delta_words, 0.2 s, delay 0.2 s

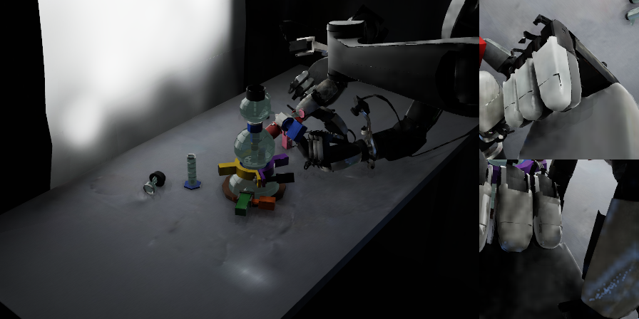R 141 613 1213, -73 -28 62, 67 -45 59, 30, tips 43 101 69, 46 45 74, 27 74 5, 40 74 -9, 51 73 -27. L 132 608 1221, -19 67 -72, -14 71 69, 16, tips 36 -94 67, 35 -51 69, 12 -75 5, 24 -76 -10, 38 -77 -26. Camera 737, 0 51 86, 100 0 0

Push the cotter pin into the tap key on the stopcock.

R left 3 up 1 away 2 tipaway 0 close 30t500493498i500506498r500500500 L near 1 tipaway 0 close 16l500500500
